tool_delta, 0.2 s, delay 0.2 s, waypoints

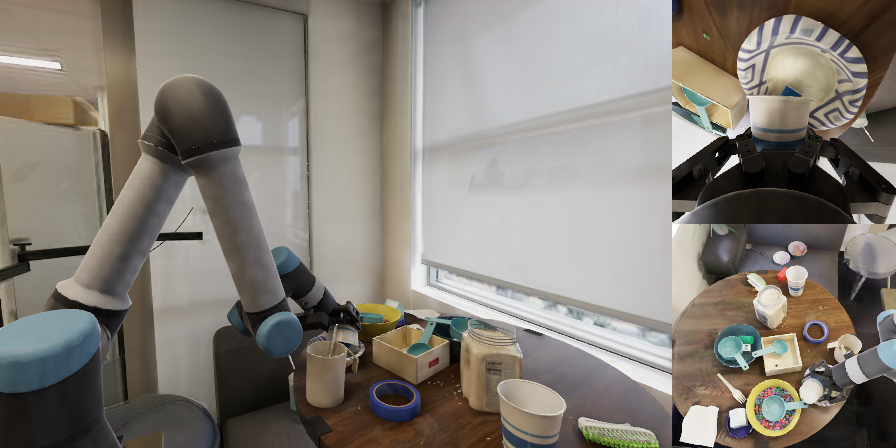R 19 345 831, 51 73 46, -85 32 42, 68. Camera 409, 0 8 100, 100 1 0

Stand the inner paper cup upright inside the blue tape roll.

R502499500500500500499
